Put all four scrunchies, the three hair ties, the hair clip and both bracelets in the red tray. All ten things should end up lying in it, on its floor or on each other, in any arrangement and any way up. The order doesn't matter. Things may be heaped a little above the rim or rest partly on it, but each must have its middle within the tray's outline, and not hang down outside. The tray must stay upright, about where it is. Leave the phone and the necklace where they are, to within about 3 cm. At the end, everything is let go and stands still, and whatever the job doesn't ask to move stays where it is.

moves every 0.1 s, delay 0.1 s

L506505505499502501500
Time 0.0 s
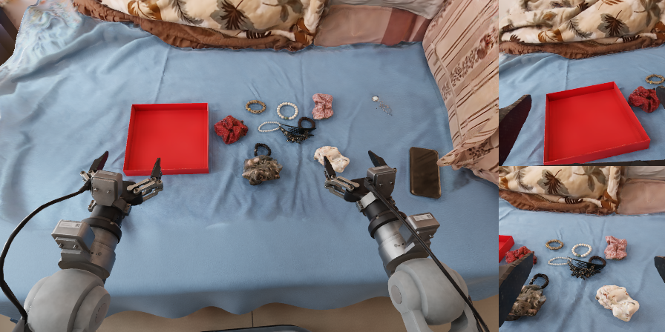C562 R557641332483533593598497519101e583616172 L448641335505530595600504493100e421613170

L511509510497504502500
L518514516496506502500
L522516520496507502500
L523518521496508503500
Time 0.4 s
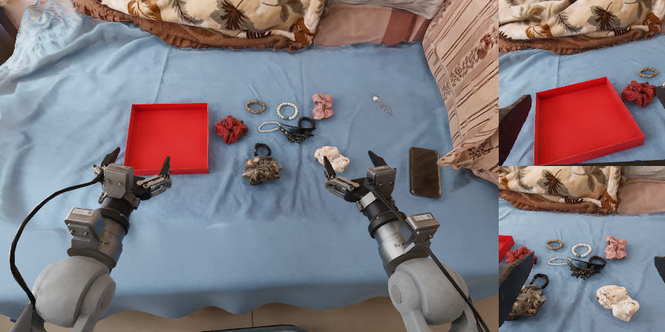C562 R557641332483533593598497519101e583616172 L453646340511534593599505487100e419616176

L523518522495508503500
L522518522495508503500
L523517522496508503500
L522518521496508504500
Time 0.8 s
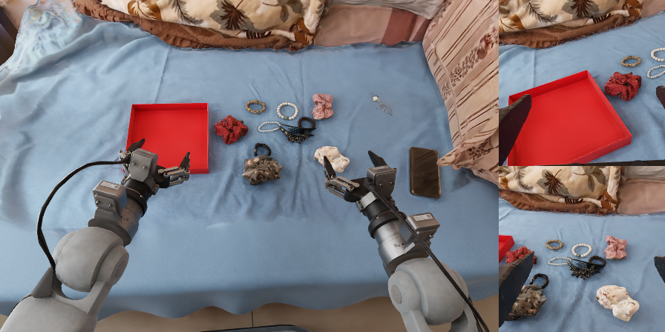C562 R557641332483533593598497519101e583616172 L463653348520541589597508475100e417622188

L523518521495508503500
L522518522495508503488
L522518522495507503488
L522519522495507503482
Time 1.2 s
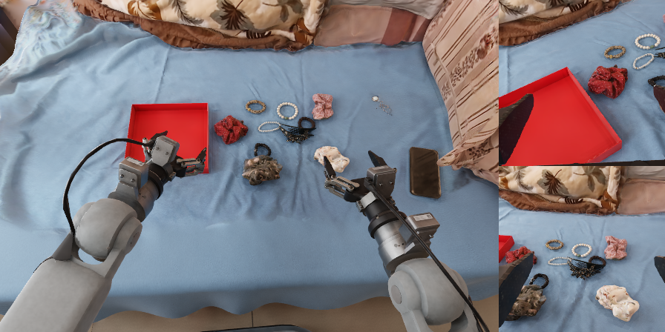C562 R557641332483533593598497519101e583616172 L473661356527549583593510464094e415627203

L523518522496508503489e497504540
L522518522496508504484e496502541
L522519521495508504489
L522519522495508503484
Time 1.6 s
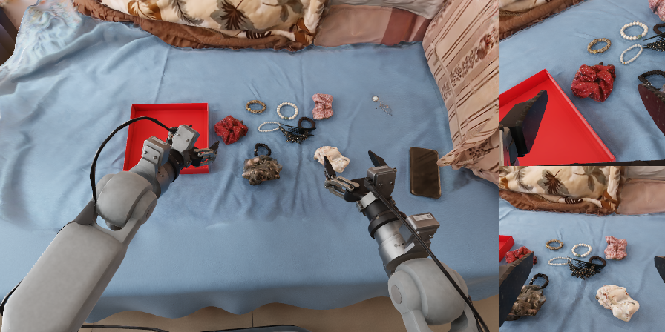C562 R557641332483533593598497519101e583616172 L483669364534556576587511453074e415629218

L522519522495507503489
L521519522495507504484
L523518521495508503489e504495543
L521519522495508503484e505493544
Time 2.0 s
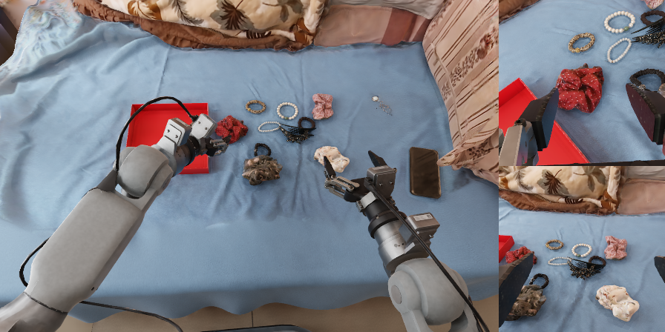C562 R557641332483533593598497519101e583616172 L493677372540562567581511442056e418629234

L520520522495508504489
L521519522495507504484
L521519522495507504489
L521520521495507504487
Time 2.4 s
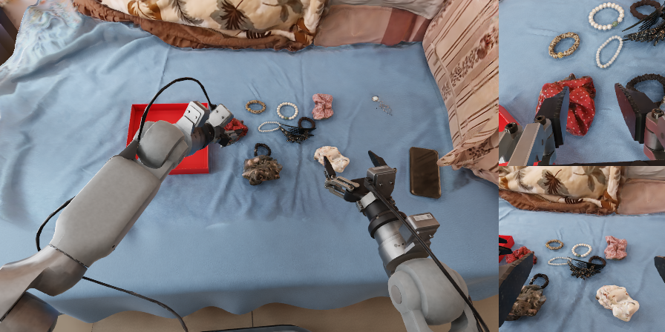C562 R557641332483533593598497519101e583616172 L503685380544569558573510433037e422626251

L520520522495507503492
L518519520495507503495e516484541
L513516517496506503500e514483535
L509514514497505503500
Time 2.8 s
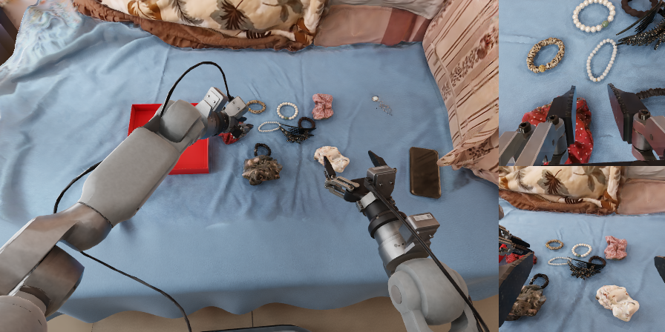C562 R557641332483533593598497519101e583616172 L512692387547574548566507425027e429622266

L504509508498502502500
L503508506499501502500
L505508506499502502500
L507507505498502501500e507490515
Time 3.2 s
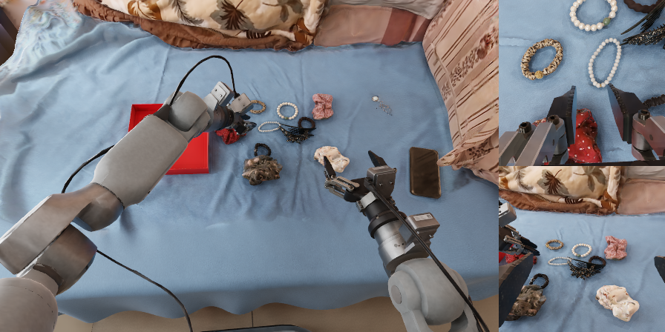C562 R557641332483533593598497519101e583616172 L515696390547576544562507422027e433618273

L504506505e504490514
L501507505499501502500
L503506504499502501500
L504504505
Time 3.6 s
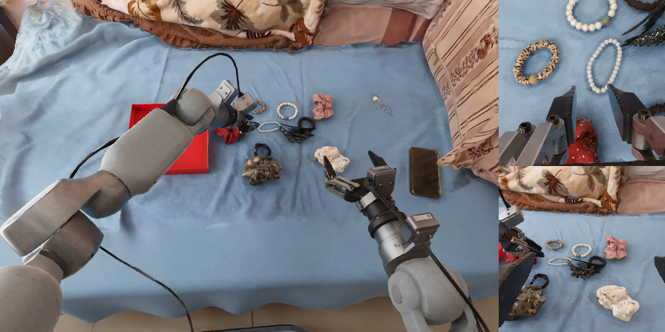C562 R557641332483533593598497519101e583616172 L517699392547577542561506421027e436615278

L502506505499501501500
L501504502
hold
hold
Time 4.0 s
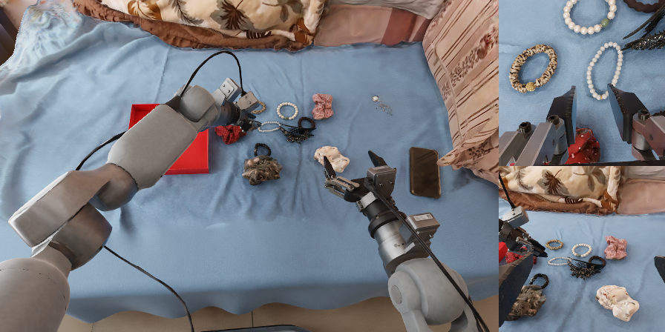C562 R557641332483533593598497519101e583616172 L519700393548578541560505420027e440614281

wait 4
L506511505
L512522511
L513522509
L506517506
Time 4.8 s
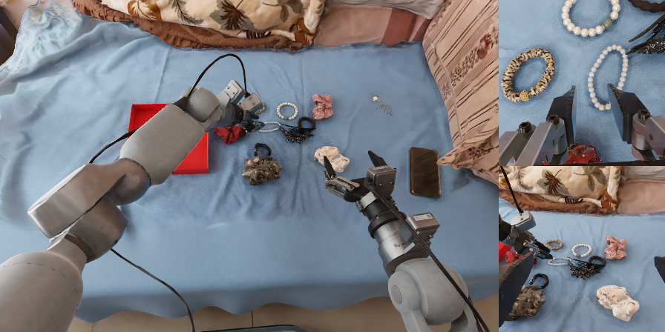C562 R557641332483533593598497519101e583616172 L522705396548578541559505420027e446612283

L500511505
L501507503
L502504502500500500489
L502503501500500500489
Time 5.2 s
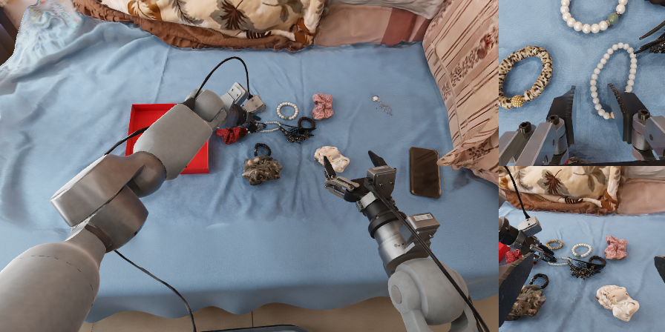C562 R557641332483533593598497519101e583616172 L524708398548578541560505420025e453610286

L501503500500500500476
L500503499500500501482
L499502499500500501492
L500502499500500500495
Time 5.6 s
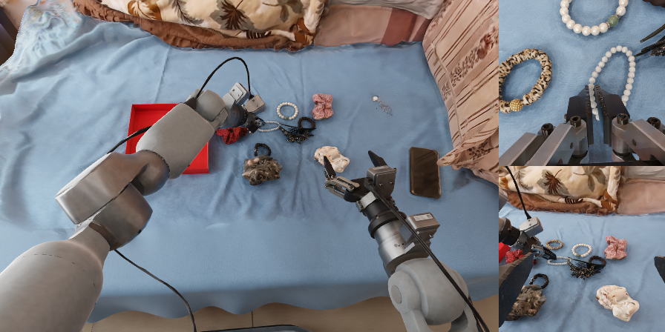C562 R557641332483533593598497519101e583616172 L524709398548578541559506420005e454610287

L500502499500500500495
L499502499499500500495
L500494499
L499487499
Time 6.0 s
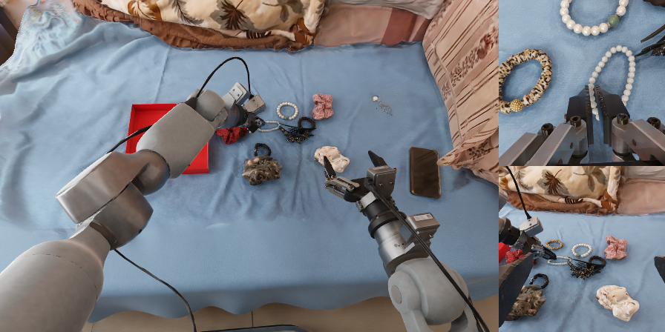C562 R557641332483533593598497519101e583616172 L524709398547578540559506420005e453609287

L501473500e473499498
L504464501e470497499
L505474501
L507487502
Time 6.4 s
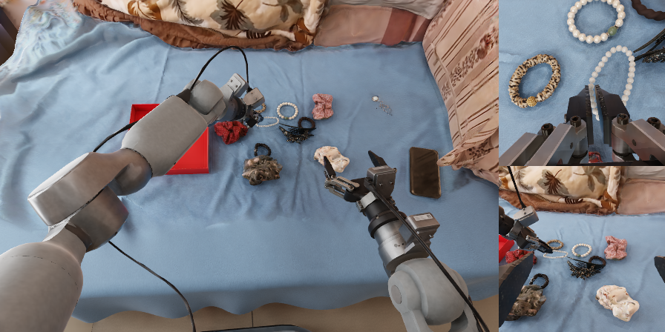C562 R557641332483533593598497519101e583616172 L523700398547579540560505420005e445609286

L504497501
L502498501
L502498501
L502497501
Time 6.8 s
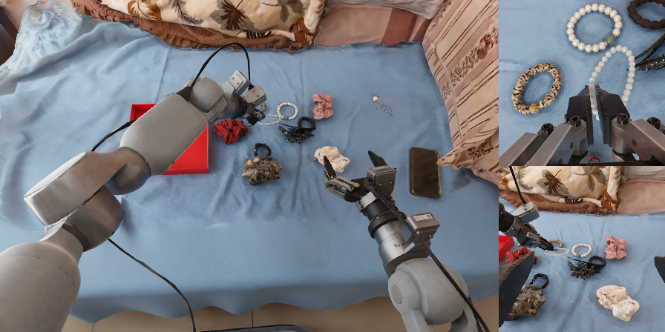C562 R557641332483533593598497519101e583616172 L523699398547579540559505420005e445609286

L502498501
L502498501
hold
hold
hold
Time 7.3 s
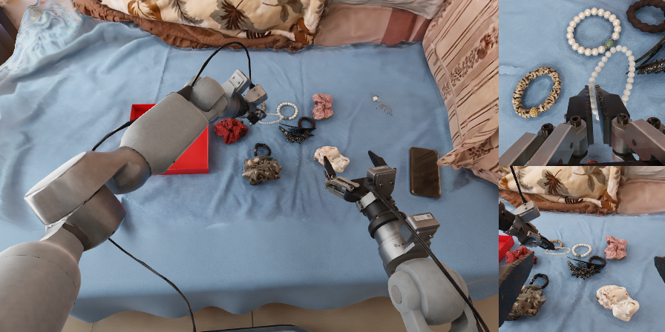C562 R557641332483533593598497519101e583616172 L524698398548578540559505420005e444609286

hold
L494495500500498500495
L488489500500496500495
L478489500501495500495
L472492499501494500495
L467496498500493500495
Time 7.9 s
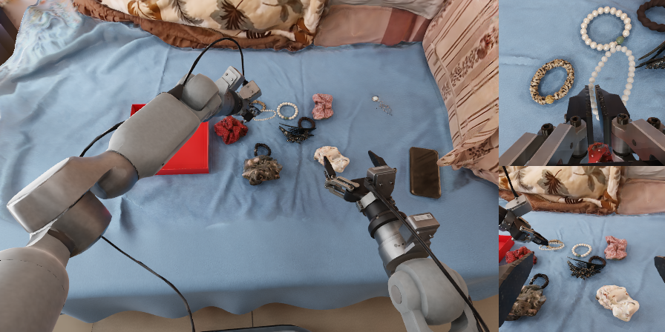C562 R557641332483533593598497519101e583616172 L519695399545578543563506422005e439610284

L468496498500494499495e474500489
L468497498500494499495e475499490
L465500498500494501495
L467501498500493501495
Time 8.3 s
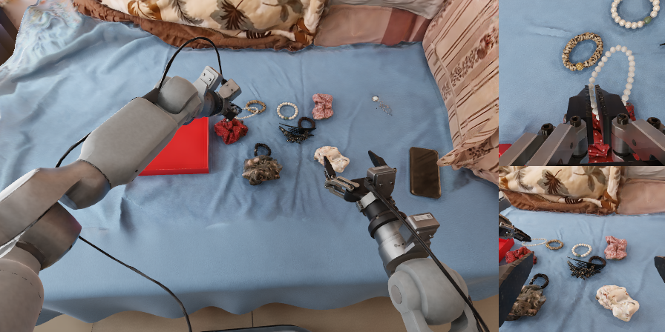C562 R557641332483533593598497519101e583616172 L503693399541578548571506430005e428611279

L467501498500493500495
L467501498500494499495
L465501499500493500495
L465501499500493500495
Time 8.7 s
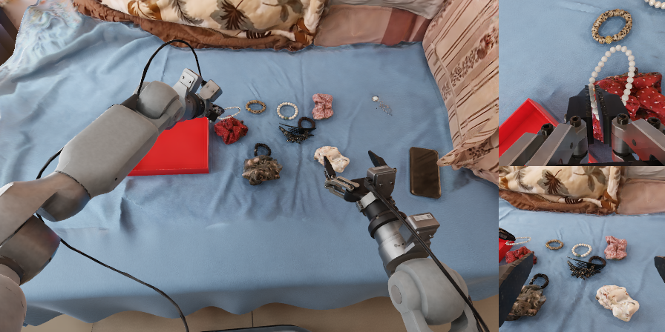C562 R557641332483533593598497519101e583616172 L489693399536578551578506437005e421612274

L468501498500493500495e482497491
L466501498500493500495e482495491
L466501498500494501495
L466502499500494500495
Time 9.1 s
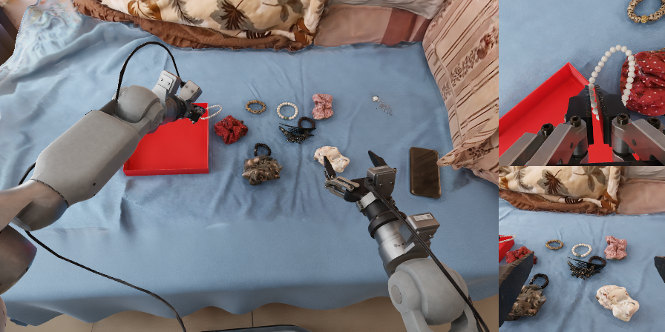C562 R557641332483533593598497519101e583616172 L474693399530578555584506445005e415611270

L466504498500493500495
L465506499500493500495
L467508498500493500495
L469512499500493500495
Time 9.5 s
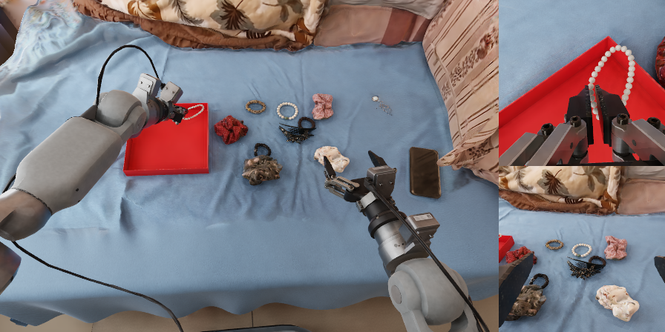C562 R557641332483533593598497519101e583616172 L461695399525578558588506453005e411611266

L474514498499494500495e494498497
L479513498499496500495e495496500
L485512499
L491512500
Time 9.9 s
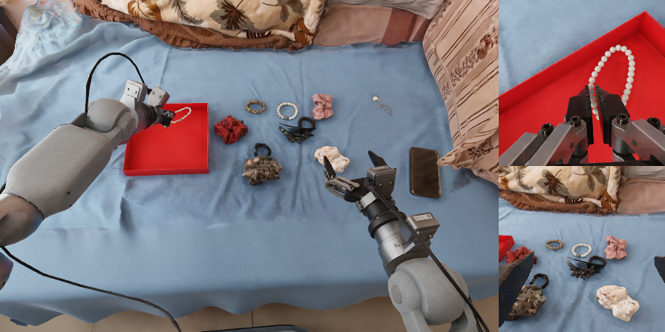C562 R557641332483533593598497519101e583616172 L451699399522578559591505460005e409611265

L495512499
L496509499
L496508500
L496508500
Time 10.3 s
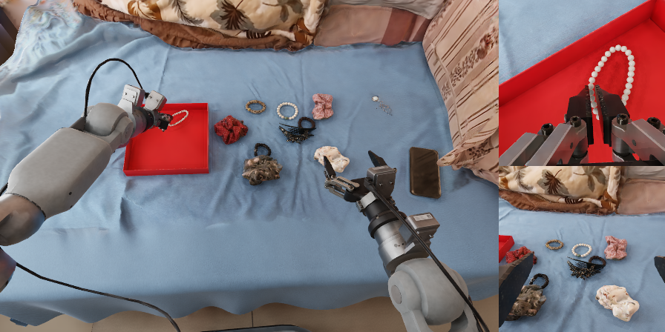C562 R557641332483533593598497519101e583616172 L449703399521578559591505460005e410611265

L497508500
L497505499
L498504499500499501516
L499504500500500501516
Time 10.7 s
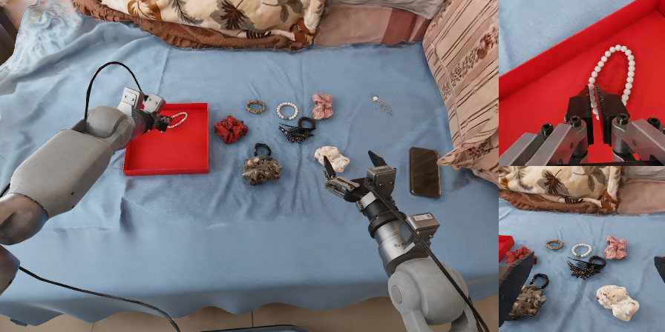C562 R557641332483533593598497519101e583616172 L448706399521578559592505460006e410611266

L501503499500500500512e498496503
L500502499e497496502
L498500500
hold
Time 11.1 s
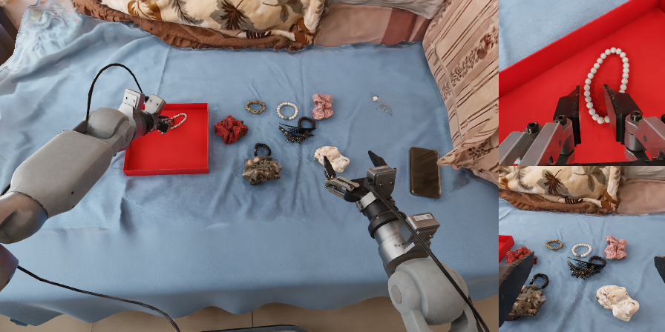C562 R557641332483533593598497519101e583616172 L448707399521578559592505461020e410611266

hold
hold
hold
L500492496
L500484493
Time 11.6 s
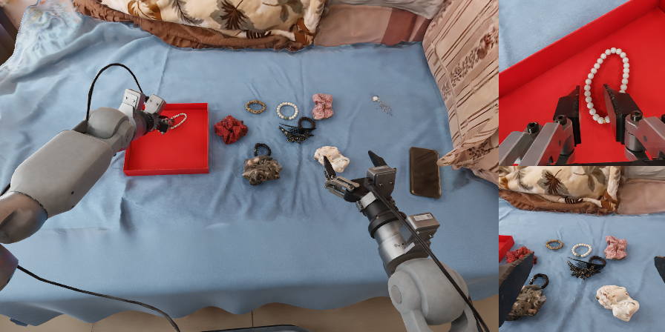C562 R557641332483533593598497519101e583616172 L448706398521578559592506460020e410611266

L510479488498498500500
L520477484496497500500
L533479484496498499500
L535485485496497500500
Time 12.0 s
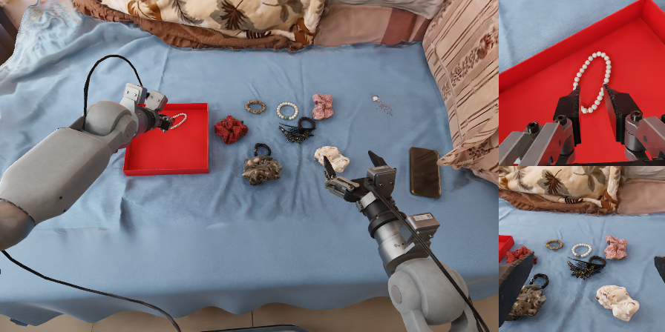C562 R557641332483533593598497519101e583616172 L451698393517581556593505464020e406610262

L537492485496496500500e505502503
L541495486496497499500e507501507
L537498487496498501500
L538499488496497500500
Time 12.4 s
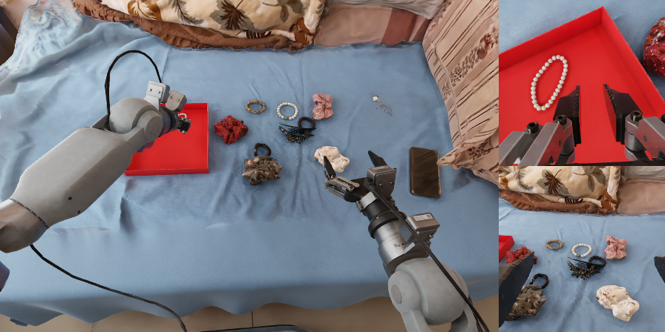C562 R557641332483533593598497519101e583616172 L464696388513584552595503470020e408611263

L538500488496497500505
L537500489496497501505
L537501488496497501506e515497517
L537500488496498501500
